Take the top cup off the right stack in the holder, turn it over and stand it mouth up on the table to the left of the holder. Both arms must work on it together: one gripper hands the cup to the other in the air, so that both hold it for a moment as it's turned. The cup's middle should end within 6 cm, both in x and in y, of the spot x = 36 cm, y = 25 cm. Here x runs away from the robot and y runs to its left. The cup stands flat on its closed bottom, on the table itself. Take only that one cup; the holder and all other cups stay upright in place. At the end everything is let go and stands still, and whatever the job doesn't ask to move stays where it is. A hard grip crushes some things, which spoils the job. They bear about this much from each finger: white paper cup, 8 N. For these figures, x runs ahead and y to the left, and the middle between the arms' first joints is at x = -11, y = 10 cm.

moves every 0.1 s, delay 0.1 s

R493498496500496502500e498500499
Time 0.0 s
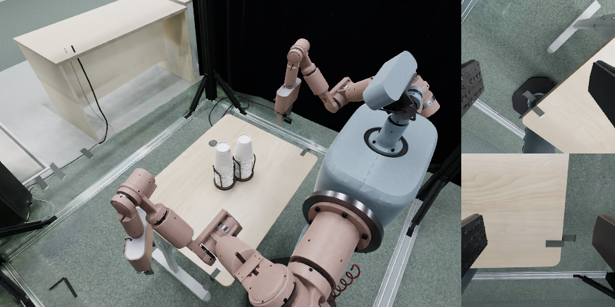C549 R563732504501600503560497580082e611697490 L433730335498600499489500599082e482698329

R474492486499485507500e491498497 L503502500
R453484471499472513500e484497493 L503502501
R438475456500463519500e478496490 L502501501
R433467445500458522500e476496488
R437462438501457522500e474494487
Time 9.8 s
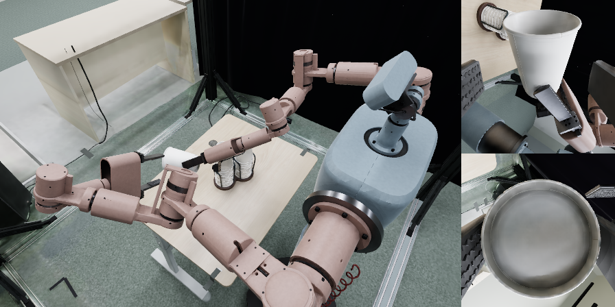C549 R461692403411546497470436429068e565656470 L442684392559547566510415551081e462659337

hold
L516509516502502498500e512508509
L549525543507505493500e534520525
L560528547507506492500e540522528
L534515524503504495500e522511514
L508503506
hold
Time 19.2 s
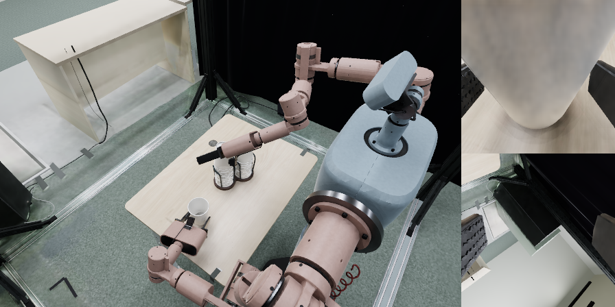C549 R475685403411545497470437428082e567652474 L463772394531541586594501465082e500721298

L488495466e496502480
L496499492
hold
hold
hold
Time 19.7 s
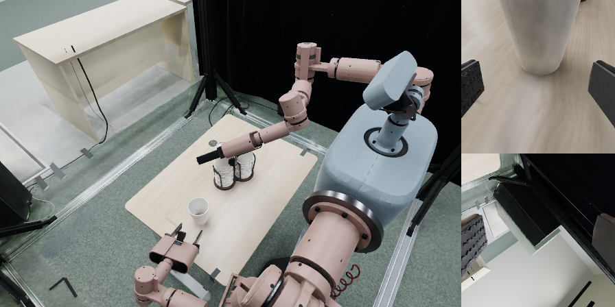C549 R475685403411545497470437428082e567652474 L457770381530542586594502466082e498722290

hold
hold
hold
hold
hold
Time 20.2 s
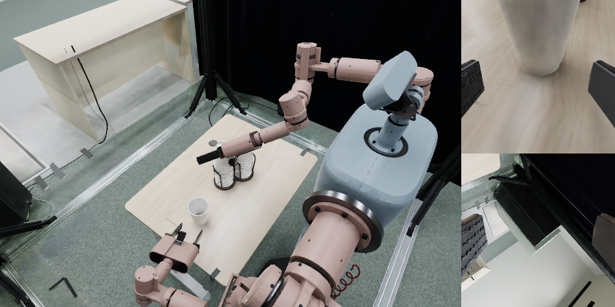C549 R475685403411545497470437428082e567652474 L457770382530542586594502466082e498722290

hold
hold
hold
hold
hold
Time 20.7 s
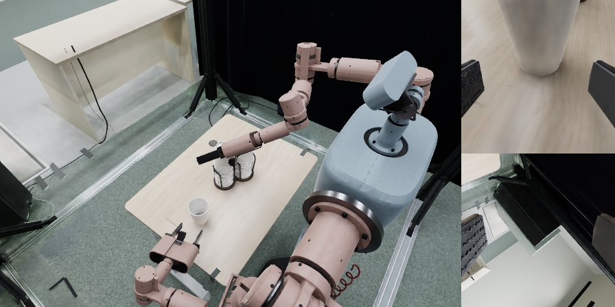C549 R475685403411545497470437428082e567652474 L457770382530542586594502466082e498722290

done
